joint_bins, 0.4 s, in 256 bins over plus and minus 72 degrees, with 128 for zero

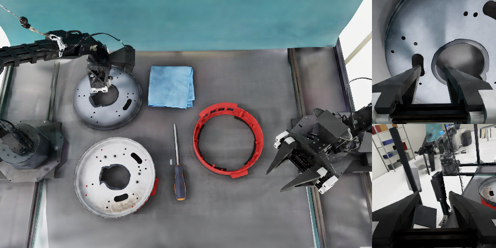R joints 31 -52 67 -7 -17 22, -158 -221 305, -54 84 4, 81 53 -26, 40. L joints 45 4 31 0 54 43, 231 240 46, 0 0 -100, -100 -4 0, 31. Camera -263 -14 958, 34 -2 -94, -2 -100 1

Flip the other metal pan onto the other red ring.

128 128 128 128 128 128 148 128 130 129 128 125 128 111
